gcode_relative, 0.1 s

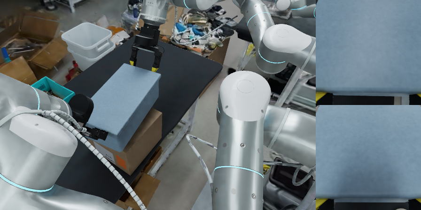R 638 97 322, -8 48 -87, 99 16 0, 85. L 578 444 320, 8 -49 -87, -99 -17 1, 85. Camera 161 677 917, 38 -56 -74, -82 -57 0

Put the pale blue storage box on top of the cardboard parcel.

T1 G91 G1 X0.4 Y1.1 Z-2.9
T2 G91 G1 X0.3 Y1.3 Z-2.6
